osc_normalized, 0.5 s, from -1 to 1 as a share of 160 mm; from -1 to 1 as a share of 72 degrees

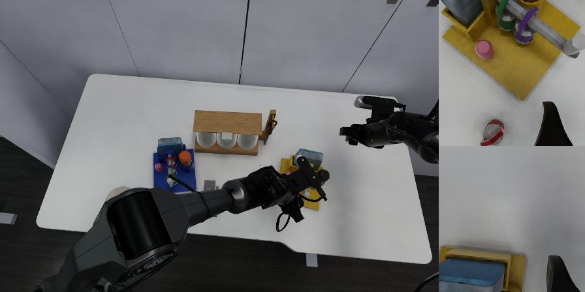R 453 -322 191, 36 0 -93, -6 -100 -3, 34. L 285 -145 159, 21 -42 -88, -86 -50 3, 34. Camera 83 24 858, 42 4 -91, 9 -100 0

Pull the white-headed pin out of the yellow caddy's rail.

[-0.031, -0.098, -0.017, -0.003, 0.014, -0.027, 0.31, -0.003, -0.104, -0.013, -0.001, -0.017, 0.003, 0.33]
